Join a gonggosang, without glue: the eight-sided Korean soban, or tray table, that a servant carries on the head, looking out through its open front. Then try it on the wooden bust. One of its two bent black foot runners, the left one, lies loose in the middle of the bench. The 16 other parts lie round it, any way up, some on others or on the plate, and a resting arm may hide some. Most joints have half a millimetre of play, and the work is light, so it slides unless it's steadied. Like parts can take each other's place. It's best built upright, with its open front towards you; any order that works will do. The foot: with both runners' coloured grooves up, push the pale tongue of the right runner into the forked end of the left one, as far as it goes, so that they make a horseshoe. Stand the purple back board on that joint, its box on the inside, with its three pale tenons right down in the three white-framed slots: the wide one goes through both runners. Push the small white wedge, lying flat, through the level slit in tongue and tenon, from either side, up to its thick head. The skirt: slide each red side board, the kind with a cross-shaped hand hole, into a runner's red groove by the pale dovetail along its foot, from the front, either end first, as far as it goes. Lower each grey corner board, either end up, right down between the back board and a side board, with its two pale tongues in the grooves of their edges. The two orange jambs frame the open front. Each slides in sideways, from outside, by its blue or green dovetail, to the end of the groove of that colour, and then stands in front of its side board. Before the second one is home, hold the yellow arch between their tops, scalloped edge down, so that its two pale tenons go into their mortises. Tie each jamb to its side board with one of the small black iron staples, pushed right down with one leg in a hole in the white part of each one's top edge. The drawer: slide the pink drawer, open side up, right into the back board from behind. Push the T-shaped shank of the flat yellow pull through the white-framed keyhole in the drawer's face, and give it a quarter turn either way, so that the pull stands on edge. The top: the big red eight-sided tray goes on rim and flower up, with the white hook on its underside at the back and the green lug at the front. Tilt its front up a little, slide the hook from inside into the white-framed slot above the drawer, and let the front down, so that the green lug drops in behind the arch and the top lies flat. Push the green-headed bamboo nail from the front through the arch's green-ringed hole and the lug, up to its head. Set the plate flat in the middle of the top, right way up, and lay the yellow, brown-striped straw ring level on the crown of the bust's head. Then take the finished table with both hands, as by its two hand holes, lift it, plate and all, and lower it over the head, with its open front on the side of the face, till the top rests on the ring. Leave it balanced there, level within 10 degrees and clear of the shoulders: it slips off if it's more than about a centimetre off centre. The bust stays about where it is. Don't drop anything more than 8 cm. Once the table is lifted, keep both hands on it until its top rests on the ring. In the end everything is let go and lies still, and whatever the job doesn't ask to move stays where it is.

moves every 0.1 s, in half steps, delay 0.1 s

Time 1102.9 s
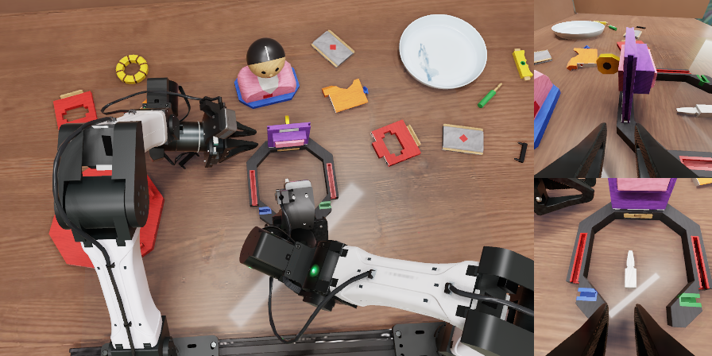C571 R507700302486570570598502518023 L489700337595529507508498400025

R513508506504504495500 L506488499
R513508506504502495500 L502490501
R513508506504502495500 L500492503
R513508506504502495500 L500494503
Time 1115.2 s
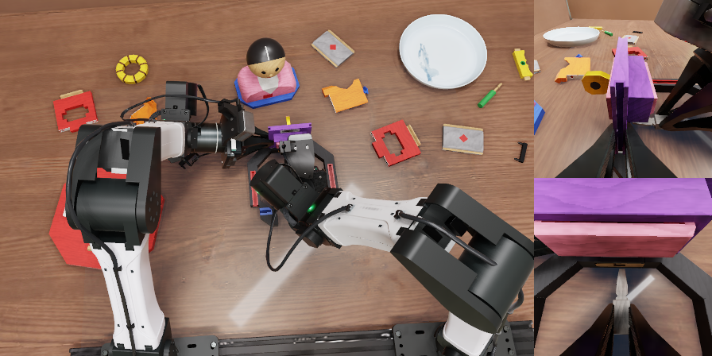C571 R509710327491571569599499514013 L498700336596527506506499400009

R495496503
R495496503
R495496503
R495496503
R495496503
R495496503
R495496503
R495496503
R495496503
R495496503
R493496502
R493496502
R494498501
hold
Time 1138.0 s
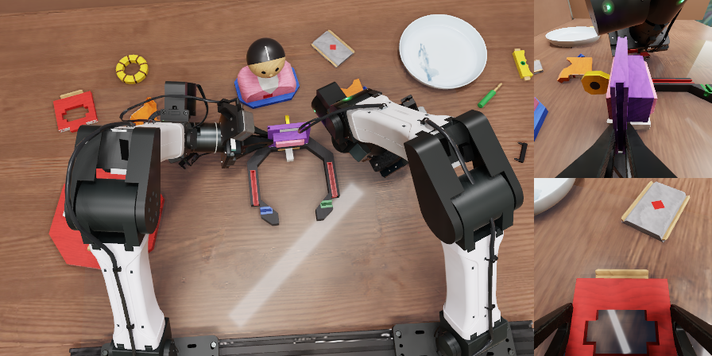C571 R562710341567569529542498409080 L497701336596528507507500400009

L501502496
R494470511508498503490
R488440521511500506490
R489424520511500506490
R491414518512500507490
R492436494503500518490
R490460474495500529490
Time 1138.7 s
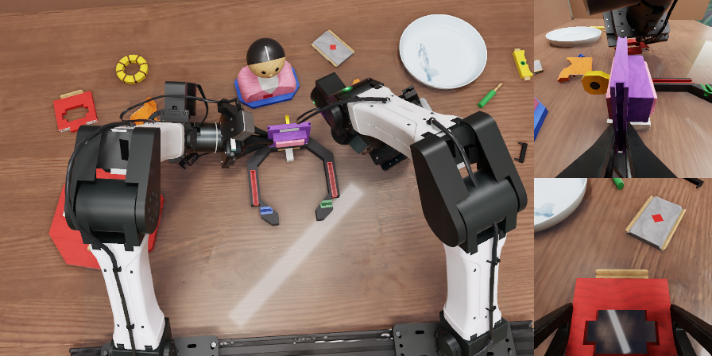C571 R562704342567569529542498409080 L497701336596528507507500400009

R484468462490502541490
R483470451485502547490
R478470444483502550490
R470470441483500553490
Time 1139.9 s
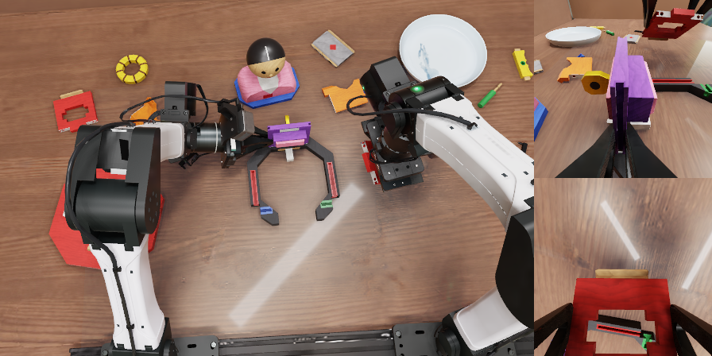C571 R550692322505599511528509404080 L497701336596528507507500400009

R446488426487498561490
R445490428487498561490
R445492431487498561490
R447494435487498561490
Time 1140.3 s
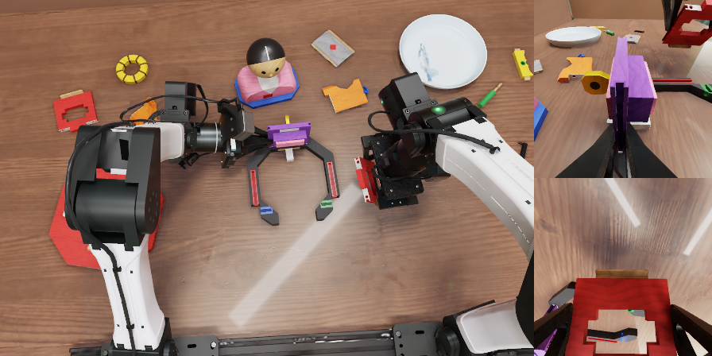C571 R544692313479598505522510403080 L497701336596528507507500400009

R449500442487496561490
R450502445489494563490
R457510451488494560490
R464510456489496553490
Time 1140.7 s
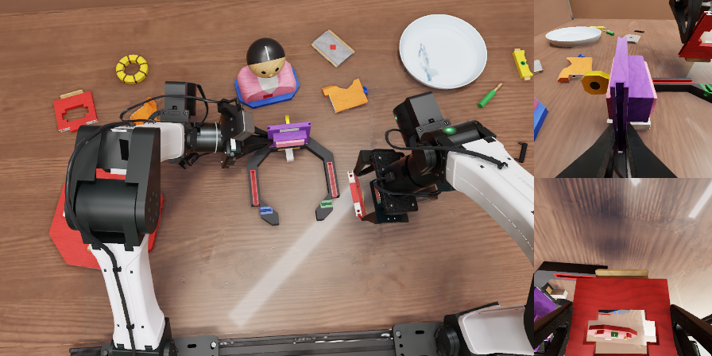C571 R539696306454589499517508402080 L497701336596528507507500400009

R469510462490496545490
R475508467491496534490
R480510471489496533490
R482510478492496532490
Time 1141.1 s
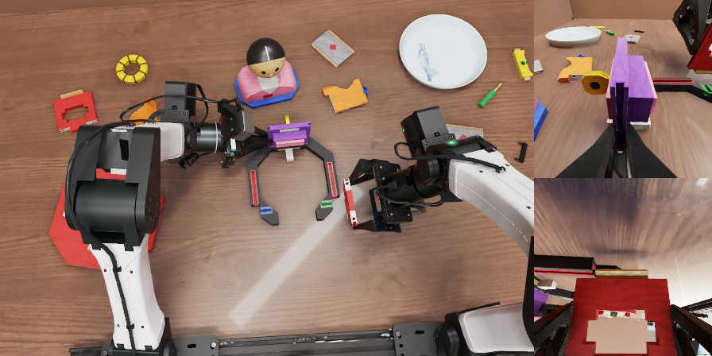C571 R536699304439579496515507401080 L497701336596528507507500400009

R486508479493496528490
R488502483497496520490
R491498493502496514490
R494498498505496509490
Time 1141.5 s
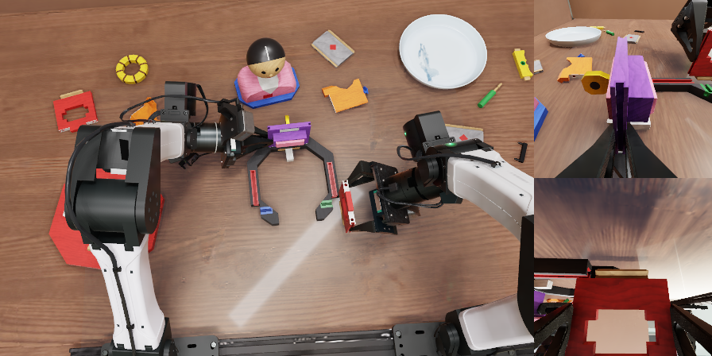C571 R535701303433574494514505401080 L497701336596528507507500400009

R496498499505498507490
R496496499505498507490
R497496495502498507490
R497496495502498507490
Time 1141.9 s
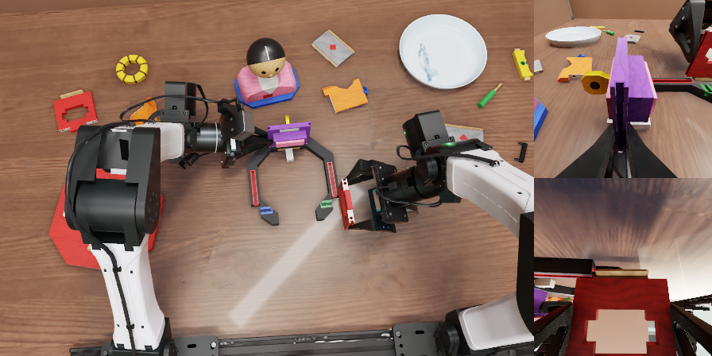C571 R534701304432573495514507401080 L497701336596528507507500400009

R497496495502498507490
R497496495502498507490
R497496495502498507490
R496496492501498506490
R497498490
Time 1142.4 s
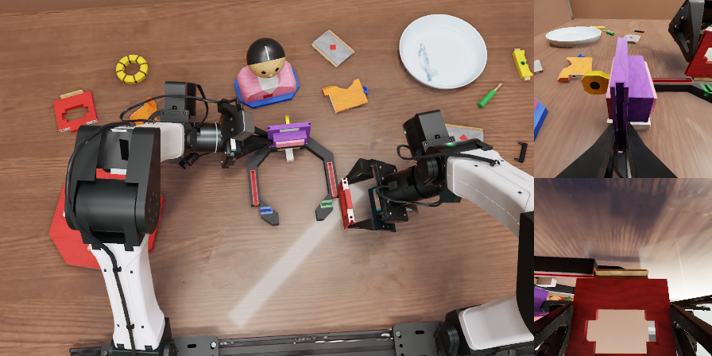C571 R534701305431573496514508401080 L497701336596528507507500400009

R499498492
R499498494
hold
hold
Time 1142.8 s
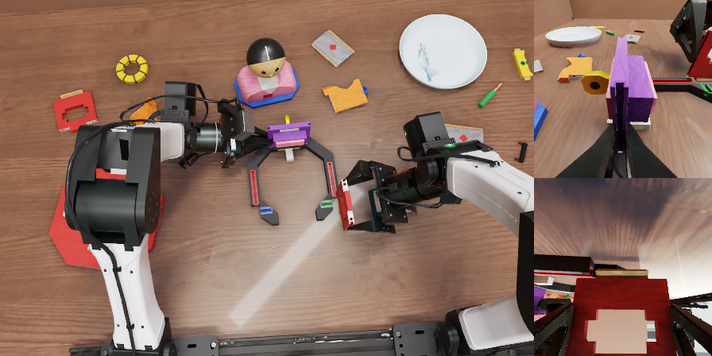C571 R534701304430571495515507401080 L497701336596528507507500400009

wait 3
R496500502
R493504502
R488506503501502498490
R486508502
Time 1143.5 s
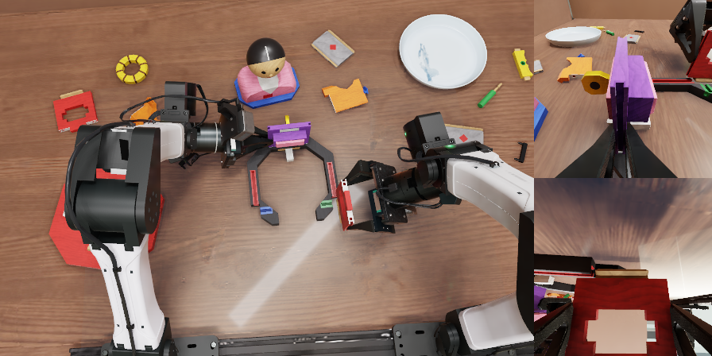C571 R534701305430571496515509401080 L497701336596528507507500400009

R490508497494504498490
R494506495494504498490
R495506496495504496490
R495504496
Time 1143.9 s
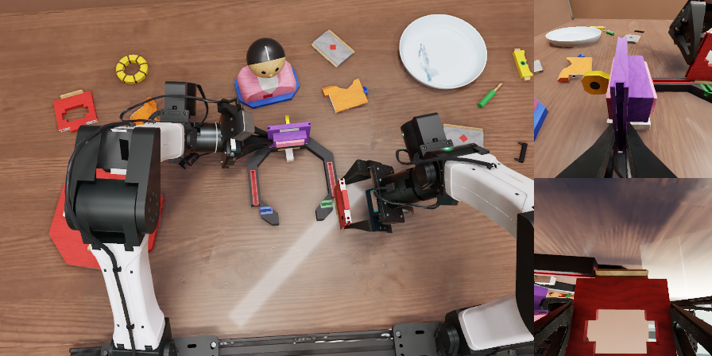C571 R533702305429571497513510401080 L497701336596528507507500400009

R497504498
R498504499
hold
hold
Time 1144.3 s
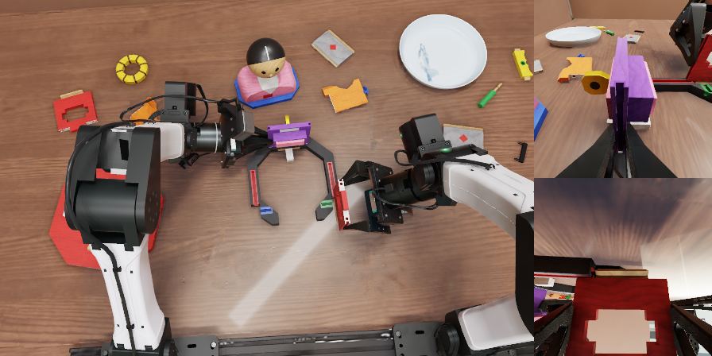C571 R532702304430571497513508401080 L497701336596528507507500400009

hold
hold
hold
hold
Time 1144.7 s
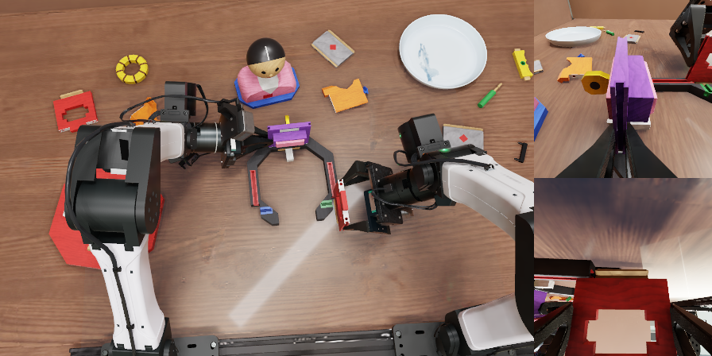C571 R532702304431572497512508401080 L497701336596528507507500400009

R494500501500498500490
R490500503500496500490
R492500504
R493500505
R497500508
R497500508
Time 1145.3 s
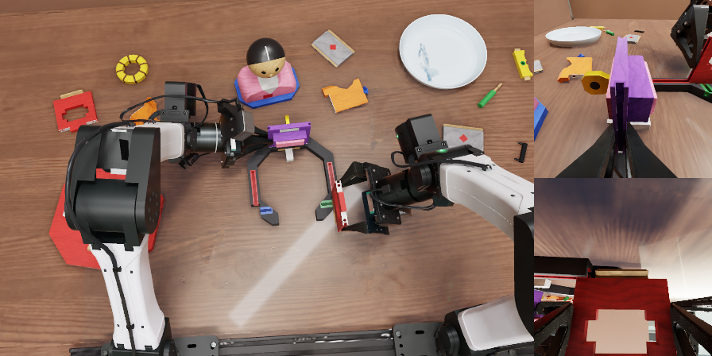C571 R531702304431572496514508401080 L497701336596528507507500400009

R497500508
R497500508
R498500509
R498500509
R498500509
R498500509
R497500508
R498500506
R499500504500502500490
R499500504
R499500504
R499500504
R499500504
R499500504
R499500504
R499500504
R499502504
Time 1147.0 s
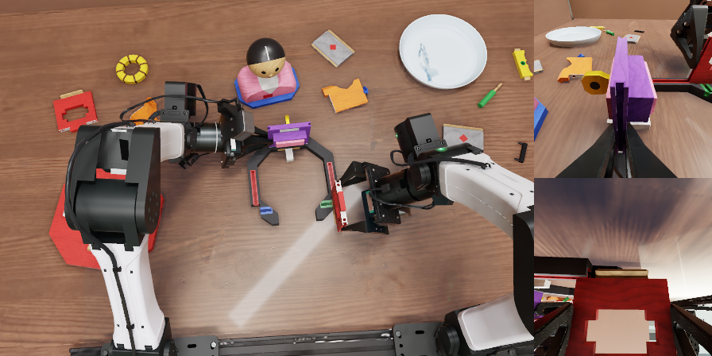C571 R531702304431572495513507401080 L497701336596528507507500400009

R498502503
R498502503
R498502503
R498502503
R498502503
R498502503
R498502503
hold
R498502503
hold
R499502504
R501502506502502501490
R501502506
R501502506
R501502506
R501502506
R501502506
R501502506
R501502506
R501502506
R498502503
R494502501503500502490
R496502502
R498502493
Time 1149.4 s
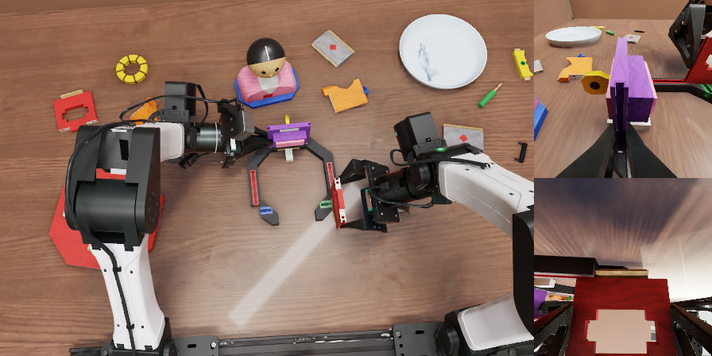C571 R531702305431572497512508401080 L497701336596528507507500400009

R497502490
R497500490
R497502490
R497502490
R497502490
R499502492
R500500497
R502500501497502500490
R502500504
R501500506
R501500506
R501500508
R501500508
R501500508
R501500508
R501500508
R501500508
R501500508
R501500508
R501500508
R502498504
R503496500499500502490
R503496500
R503496500
R503496500
R503496500
R503496500
R502496501
R500496503
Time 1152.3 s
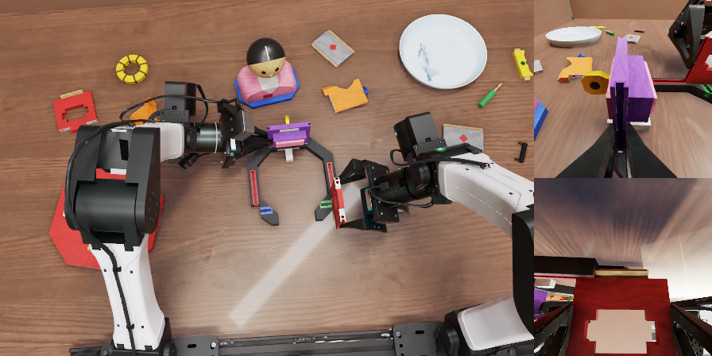C571 R531702305430572497512507401080 L497701336596528507507500400009

R500496503
R500496503
R499496504
R499496504
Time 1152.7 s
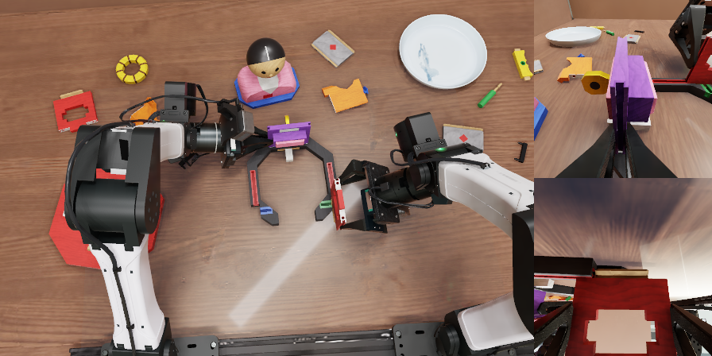C571 R531702305430571496512507401080 L497701336596528507507500400009

R499498504
R499498504
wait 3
R501498506
R498500509
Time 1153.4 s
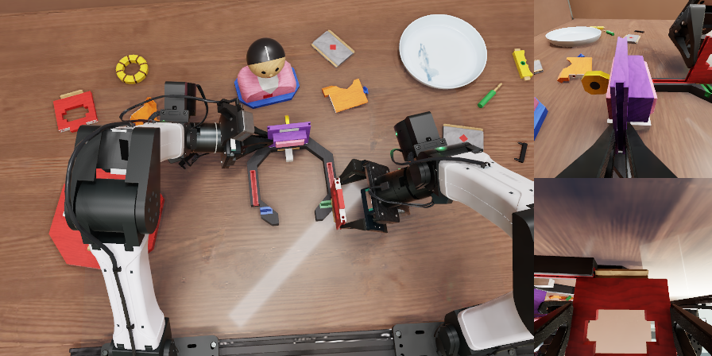C571 R531702305430571496512507401080 L497701336596528507507500400009

R498500512
R497500513
R498498512
R498498512
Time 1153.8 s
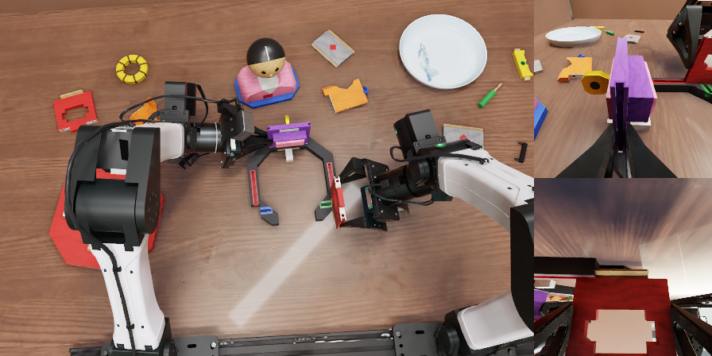C571 R531702306430571495512505401080 L497701336596528507507500400009

R498498512
R498498512
R498498512
R498498512
R500498510
R500498510
R501498506
R503498500
R504498498
R504500498
R504500498
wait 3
R502500497
R502500497
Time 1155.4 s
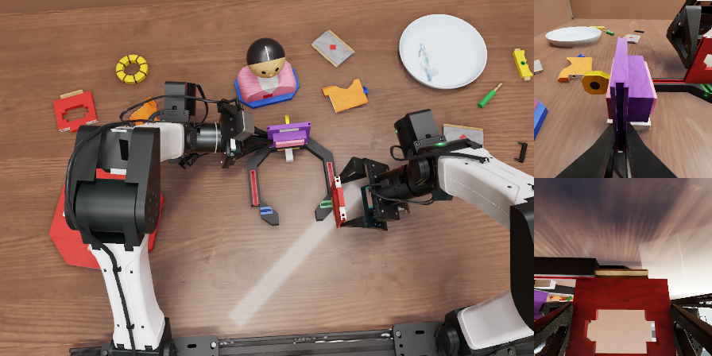C571 R531702306430571495512505401080 L497701336596528507507500400009

hold
hold
hold
R502500497
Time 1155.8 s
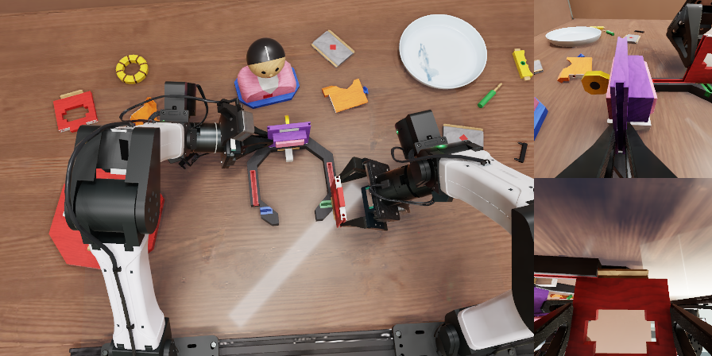C571 R531702306429571497513508401080 L497701336596528507507500400009

R502502494
R502502494
R502502494
R501502496
R501504496
R502502501
R499500507496500499490
R499498514494500498490
R496496518
